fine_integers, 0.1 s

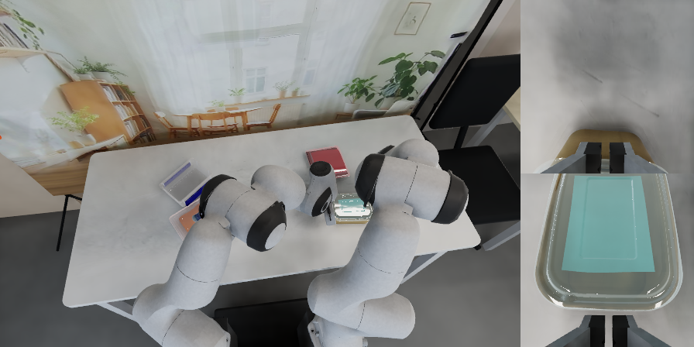R 402 -475 67, 2 28 -96, 100 -7 0, 5. L 419 -283 64, -2 -24 -97, 100 -5 -1, 6. Camera -131 20 1182, 55 -4 -83, -10 -99 -2
40243,-47488,6734,-21444,-20011,-3047,512,41884,-28307,6392,21459,20477,-2693,568

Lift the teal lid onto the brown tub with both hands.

40233,-47576,6420,-21542,-20160,-2926,752,41965,-28317,6469,21583,20197,-2803,664
